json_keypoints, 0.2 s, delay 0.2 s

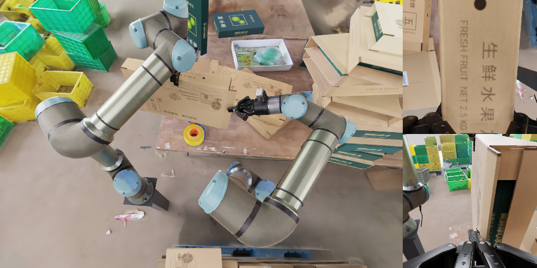R 330 -135 679, 16 87 -47, 98 -20 -4, 1. L 434 114 751, 1 7 -100, -98 19 0, 73. Camera -170 -31 1363, 47 3 -88, 7 -100 0
{"right": {"points": [311.7, -239.0, 736.2, 320.4, -133.0, 679.7, 340.5, -137.1, 678.9]}, "left": {"points": [432.9, 105.5, 871.2, 388.3, 123.0, 751.7, 479.8, 104.9, 751.3]}}

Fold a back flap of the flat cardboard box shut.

{"right": {"points": [339.3, -233.4, 735.3, 348.3, -127.5, 678.7, 368.0, -131.4, 678.1]}, "left": {"points": [433.0, 105.4, 871.1, 407.4, 119.1, 751.6, 460.8, 108.6, 751.3]}}
